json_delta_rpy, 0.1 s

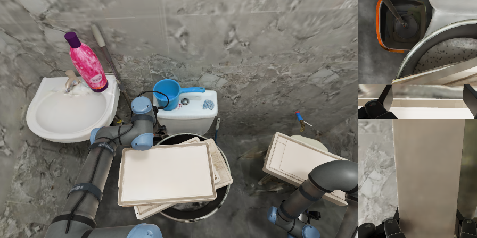R 396 -611 481, 94 -33 6, 6 -2 -100, 60. L 518 248 757, 0 0 -100, 14 -99 0, 88. Camera 146 58 1649, 48 7 -87, 7 -100 -4

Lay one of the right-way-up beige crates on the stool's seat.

{"right": {"grip": 0.91}}
